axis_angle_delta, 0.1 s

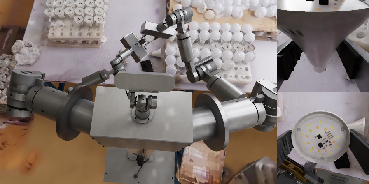R 524 -12 258, 30 31 -90, 4 -95 -31, 68. L 536 2 217, 75 -56 -34, -66 -64 -40, 42. Camera -249 4 1370, 35 2 -94, 6 -100 0

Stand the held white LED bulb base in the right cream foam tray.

right position: 0.0 0.0 -0.1; gripper: 6.0
left rotation: -0.34 0.00 0.94 0.1; gripper: 0.0
